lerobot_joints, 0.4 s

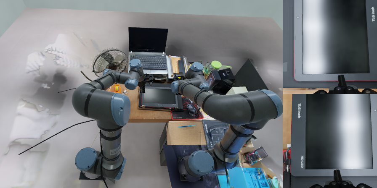R joints -77 -105 -114 -49 101 -76, 531 -262 96, 0 20 -98, 100 -1 0, 0. L joints -102 -110 -104 -54 78 78, 535 3 100, 0 -21 -98, -100 1 0, 0. Camera -173 30 1096, 57 -1 -82, 3 -100 3
{"right_j1.pos": -76.6, "right_j2.pos": -104.5, "right_j3.pos": -113.8, "right_j4.pos": -48.9, "right_j5.pos": 101.4, "right_j6.pos": -76.2, "right_grip.pos": 0, "left_j1.pos": -101.6, "left_j2.pos": -110.5, "left_j3.pos": -103.6, "left_j4.pos": -53.5, "left_j5.pos": 78.3, "left_j6.pos": 78.4, "left_grip.pos": 0}

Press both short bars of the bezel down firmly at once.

{"right_j1.pos": -76.5, "right_j2.pos": -105.2, "right_j3.pos": -114.1, "right_j4.pos": -47.8, "right_j5.pos": 101.3, "right_j6.pos": -76.2, "right_grip.pos": 0, "left_j1.pos": -101.6, "left_j2.pos": -111.4, "left_j3.pos": -103.9, "left_j4.pos": -52.4, "left_j5.pos": 78.3, "left_j6.pos": 78.3, "left_grip.pos": 0}
